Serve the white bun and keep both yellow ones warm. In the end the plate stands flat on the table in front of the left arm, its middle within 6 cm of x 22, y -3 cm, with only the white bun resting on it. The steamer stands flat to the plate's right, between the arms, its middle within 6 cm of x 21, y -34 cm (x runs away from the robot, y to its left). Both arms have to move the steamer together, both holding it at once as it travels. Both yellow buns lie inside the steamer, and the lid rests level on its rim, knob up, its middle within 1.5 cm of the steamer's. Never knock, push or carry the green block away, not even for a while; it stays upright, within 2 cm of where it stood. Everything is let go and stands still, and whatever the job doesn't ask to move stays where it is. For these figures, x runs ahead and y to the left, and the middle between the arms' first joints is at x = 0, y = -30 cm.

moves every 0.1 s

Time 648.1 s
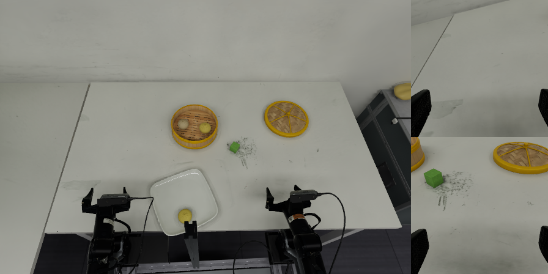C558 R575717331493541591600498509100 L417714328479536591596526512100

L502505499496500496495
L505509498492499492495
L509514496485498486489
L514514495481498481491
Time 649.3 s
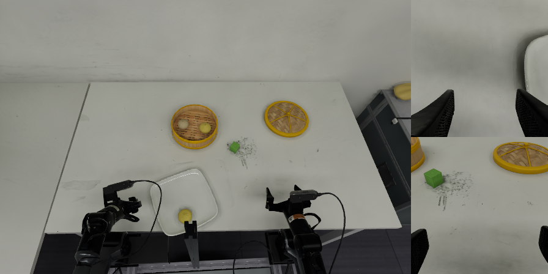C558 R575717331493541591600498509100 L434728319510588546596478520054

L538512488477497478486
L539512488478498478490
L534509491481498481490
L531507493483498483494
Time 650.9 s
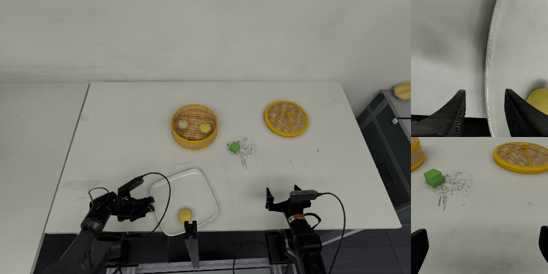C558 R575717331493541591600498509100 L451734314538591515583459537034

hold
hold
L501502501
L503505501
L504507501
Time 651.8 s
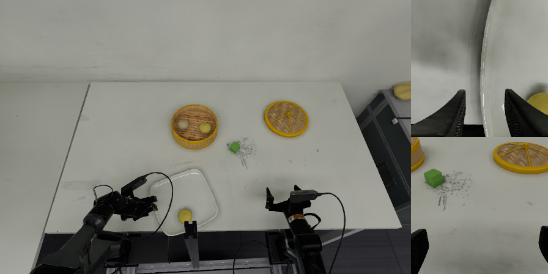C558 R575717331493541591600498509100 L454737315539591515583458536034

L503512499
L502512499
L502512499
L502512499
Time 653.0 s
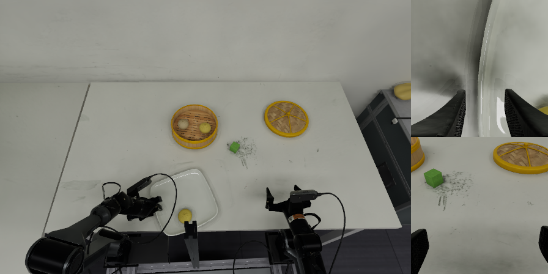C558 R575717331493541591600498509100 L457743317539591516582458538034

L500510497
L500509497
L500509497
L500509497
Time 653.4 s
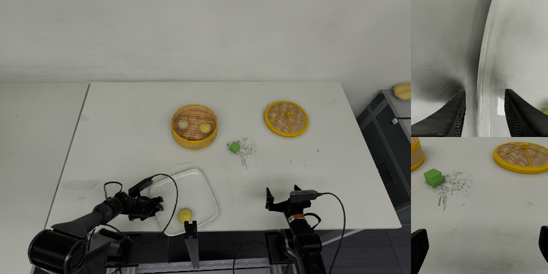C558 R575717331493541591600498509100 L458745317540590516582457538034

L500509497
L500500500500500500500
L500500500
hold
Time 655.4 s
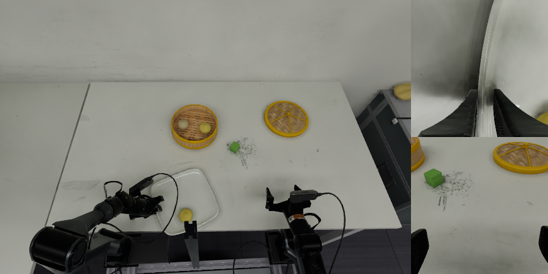C558 R575717331493541591600498509100 L458745318540590516582457537013

L476489505
L467491510
L457494514
L451496517
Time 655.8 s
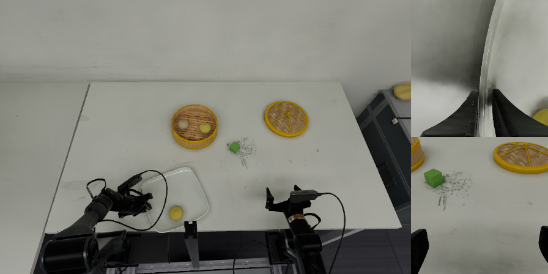C558 R575717331493541591600498509100 L447742320541590516581456539011

L446497519502502501490
L442498520502502501490
L439498521502501502490
L438498521502501502491
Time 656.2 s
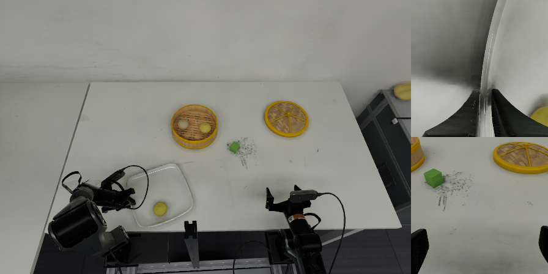C558 R575717331493541591600498509100 L430742324544589514581454538010

L442498519502500503491
L445499518502500503491
L456502515502500503491
L464504512501499503491
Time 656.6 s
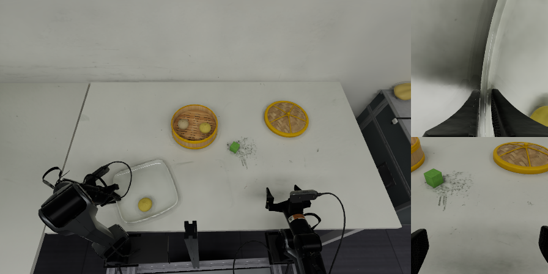C558 R575717331493541591600498509100 L417743328544588515580454537009

L473507510501499503491
L476509509501499504491
L480507509501498504491
L482505508501498505491
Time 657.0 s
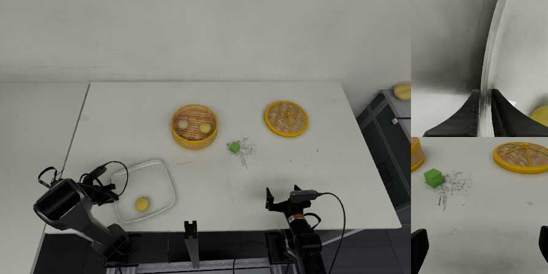C558 R575717331493541591600498509100 L415744329547587514580451535009

L483504507501497506491
L483503507501497506491
L483503507501497506491
L483503507501497506491
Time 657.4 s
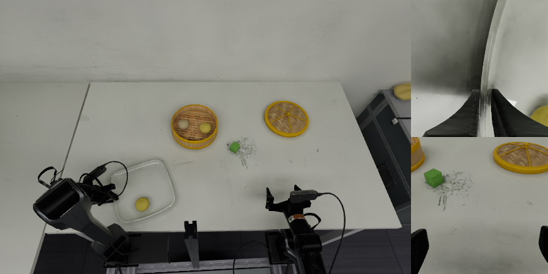C558 R575717331493541591600498509100 L414745329547587514580451535010

L484503507500497506491
L487502506500496505491
L491501504500497503491
L495500503
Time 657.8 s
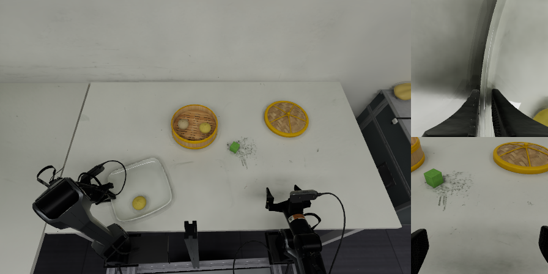C558 R575717331493541591600498509100 L411745330543589515581454537010

L498500501
hold
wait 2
L499500501500500501520
L499500501500500501520
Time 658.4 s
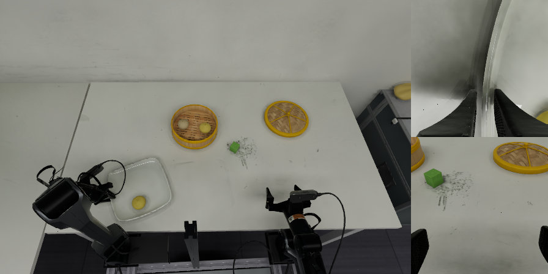C558 R575717331493541591600498509100 L409746331541590516581456540021

L501500500501501500515
L508499498501504497500
L510499496501505497500
L510499496501505497500
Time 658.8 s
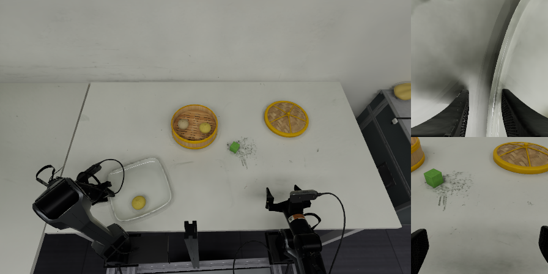C558 R575717331493541591600498509100 L408746331539591517581458541029

L510499496501505497500
R501488504496502501495 L506487496500506497500
R503475509493503502495 L502474495500506497500
R504465523489505503489 L516468513497510501500
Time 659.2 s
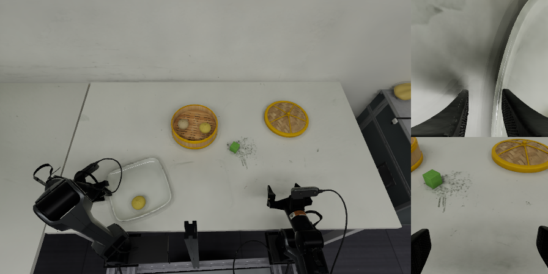C558 R576713332494546588600500507093 L405743332535592517583461541029

R505462535487507504491 L535467530494513503500
R501472550486507504488 L553472544492515505500
R497480561487506504491 L559477547492515507500
R488486569488504502489 L560480547493514509500
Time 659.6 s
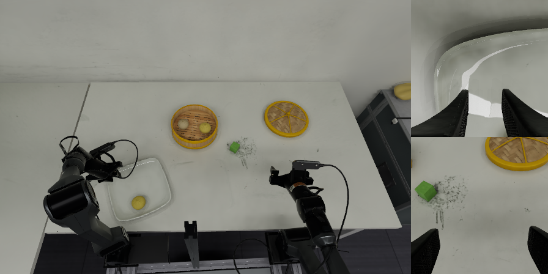C558 R576705347498562578600506499077 L416734350525596510591474531029

R481487573489501501492 L558484545494513510500
R471491573490499501490 L556486544496512511505
R466495572490498500493 L554487543497512512505
R460502566490497499491 L552487543499511512500
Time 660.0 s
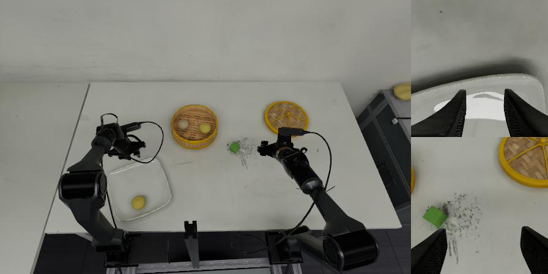C558 R567703372496572569600507498064 L432729372511599512597487521033

R456509562489497498494 L550488542500510513500
R451511557490497498492 L548488542502510512500
R448514553490497498494 L547488541504509511500
R445519548491497497491 L545489540506508509500
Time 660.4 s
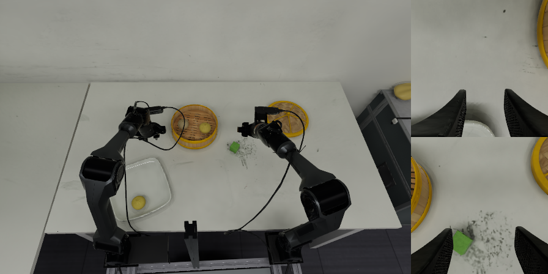C558 R550707391494579561600506501053 L448725392501598521599496513033

R443521544491497496494 L543489539507508508500
R442524538492498496492 L536491532506507506500
R444526533492498495494 L531493525505506505500
R451526525493499495494 L522496514502505504500
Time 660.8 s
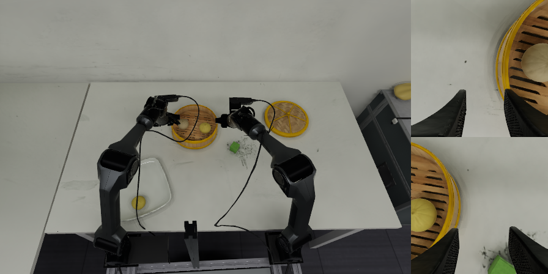C558 R530715405495585553600503504043 L460722407498594535600499509033

R459524519494500495500 L516497507500504503500
R471519512496500496500 L509499498498504503500
R480514509497501497500 L505500492496503503500
R490507505499501497500 L503501488495503503500
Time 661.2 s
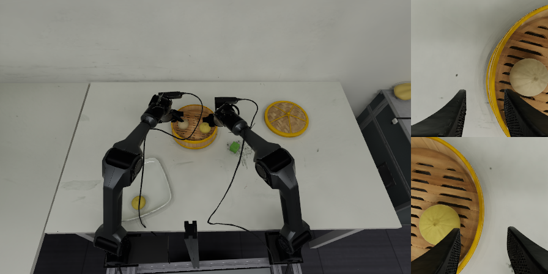C558 R520722409497587548600501504041 L463721411498592538600499508033

R497503503 L503502488495503503500
L502502487495503503500
L502502487495503503500
L501502488495503503500
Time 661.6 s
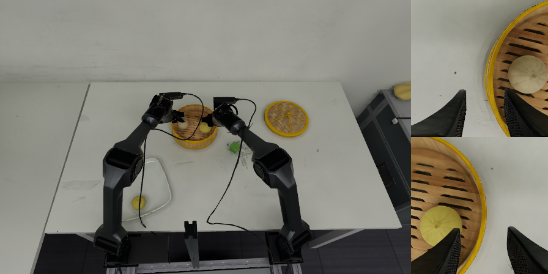C558 R519722409498588548600500504041 L464722410498593536600500507033

L500501491496502502500
L499500495498502501500
L499499498
L500498499
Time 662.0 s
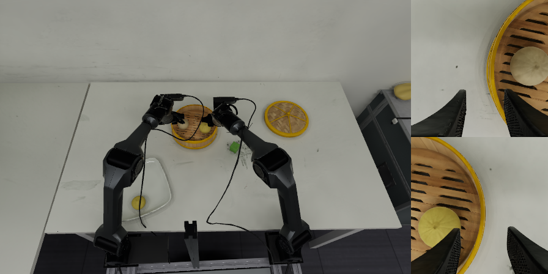C558 R519722409500587548600498504041 L464722408497594534600502505033

hold
hold
hold
hold
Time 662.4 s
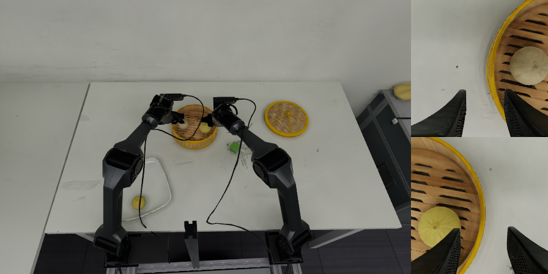C558 R519722409500587548600498504041 L464722408497594534600502505033

hold
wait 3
R500511507500500500490 L504510507500500500496
R501521514500500500490 L508522513
R501530519500500501492 L508532517500500500495
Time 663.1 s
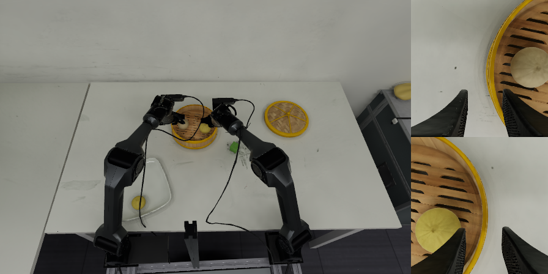C558 R519726411500588547600498504031 L464725409496594533600502505030

R501532522 L507537519
R501526521 L505532517
R500520518 L503525516
R500510512 L502513512
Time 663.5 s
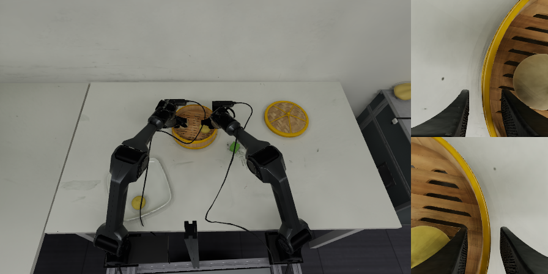C558 R519736416500588547600498503028 L466736413497595532600502504028

R500503508 L502505509
R500499506 L501501507
R500497505 L501500506
R501498505 L501501505
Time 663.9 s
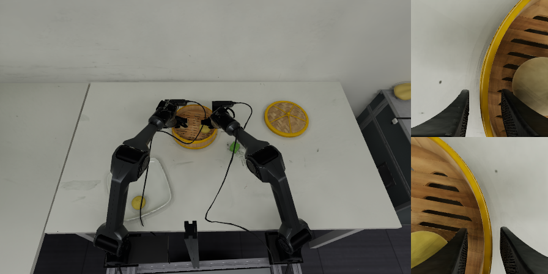C558 R519737417500588548600498503028 L466737413497594533600502504028

R501499503 L501501505
R501499502500499500472 L500501504501499500472
R500499500500499500472 L500500503501499500472
R499500499500500500487 L499500502501499500486
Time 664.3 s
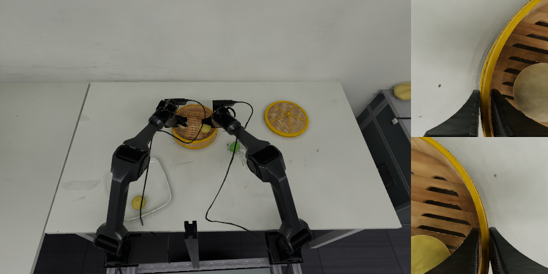C558 R519736418499588548600499504008 L466737415497594534600501506009

R499500499500500500493 L499500500500501501492
R499500499500500500493 L500500500500501501492
R499500499500500500493 L500500500500501501492
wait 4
R502492493 L501492493
R503483487 L502483487
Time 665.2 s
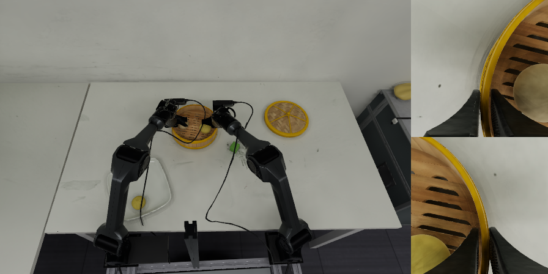C558 R520736417499588548600499504008 L466737414497594534600501506009

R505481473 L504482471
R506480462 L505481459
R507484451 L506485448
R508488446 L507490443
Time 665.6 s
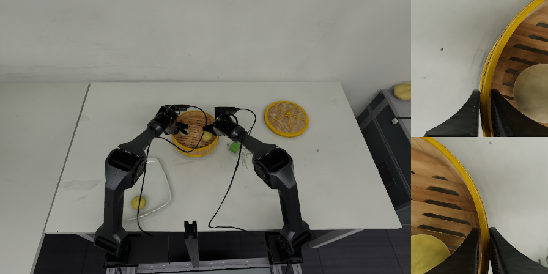C558 R521733402499589546600500503008 L467733400496595532600502506009

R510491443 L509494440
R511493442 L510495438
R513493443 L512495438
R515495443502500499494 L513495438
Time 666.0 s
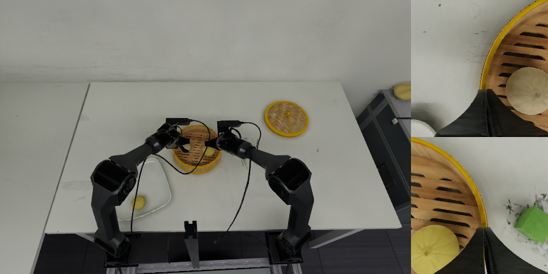C558 R524730383498587549600499505000 L470729382496593536600504502000

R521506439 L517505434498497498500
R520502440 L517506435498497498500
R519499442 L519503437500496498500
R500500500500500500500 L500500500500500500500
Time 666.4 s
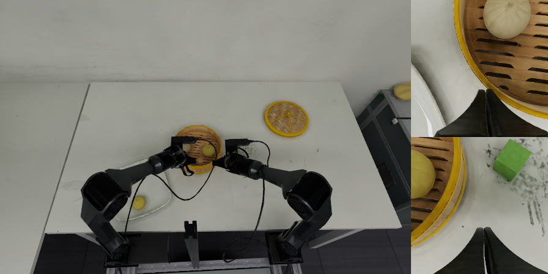C558 R530731364500588548600498504000 L477730363496593536600504501000

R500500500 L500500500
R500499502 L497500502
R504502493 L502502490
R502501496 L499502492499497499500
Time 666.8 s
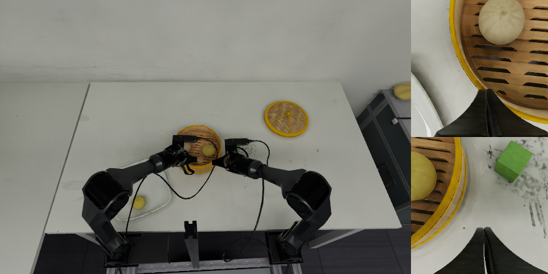C558 R529731365499588548600499504000 L477730365496593537600505499000

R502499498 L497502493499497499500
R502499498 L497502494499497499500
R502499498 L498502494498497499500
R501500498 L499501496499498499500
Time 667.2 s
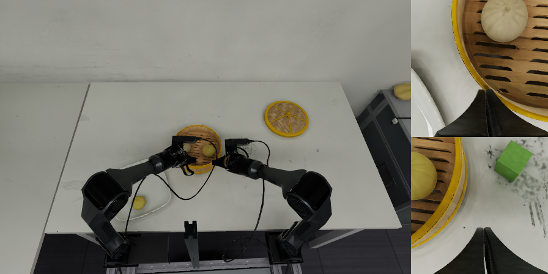C558 R529730365499588548600499504000 L476730364495593537600505500000

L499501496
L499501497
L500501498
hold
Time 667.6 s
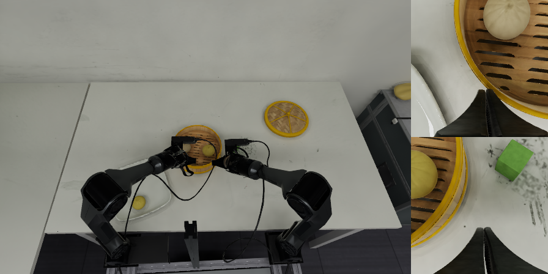C558 R529730365499588548600499504000 L476730363495593536600505501000

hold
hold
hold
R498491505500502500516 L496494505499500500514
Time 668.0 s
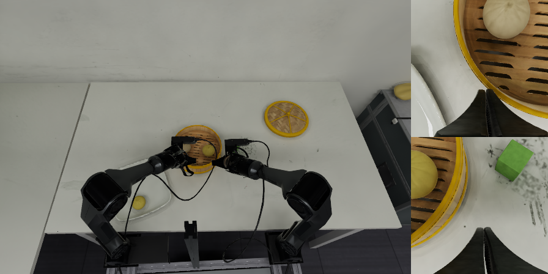C558 R529730365499588548600499504002 L476730363496593536600504501002

R494482510501503500516 L493487510499500499510
R488476522501506500526 L487481522499501499520
R484476530500507500516 L481477533499501499514
R486484527499506500515 L480479535499502499517
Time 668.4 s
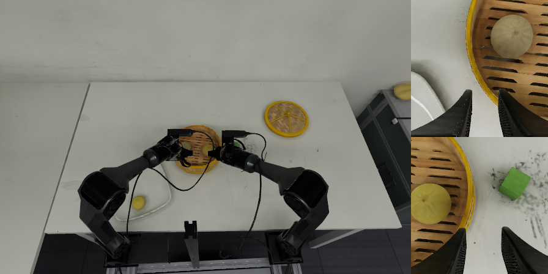C558 R525722372502586551600499499033 L473725370498594535600501501025

R490491521498504500508 L482484532499503500510
R496498512498503500500 L486491524499503500509
R499501507 L489494518499502500506
R500503504 L493497511
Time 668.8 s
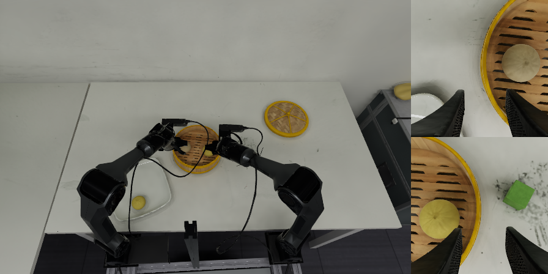C558 R523720375503587550600499496038 L469721377501594535600500499037

R500503503 L497499506
R500503503 L498501503
R500503503 L498501503
R500502502 L498501503
